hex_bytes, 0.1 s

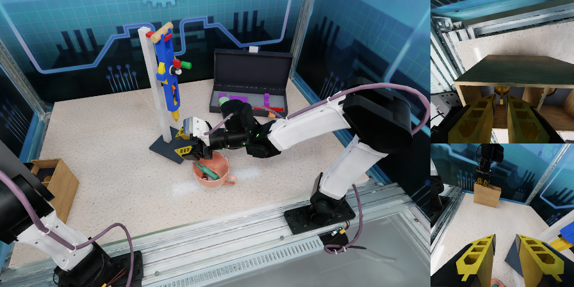R -100 510 447, -97 24 6, -3 -36 93, 34. L -483 575 315, -1 100 0, -9 0 100, 17. Camera 694, 0 75 66, 100 0 0

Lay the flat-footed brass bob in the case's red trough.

800800800800800800A2B800800800800800800CFD
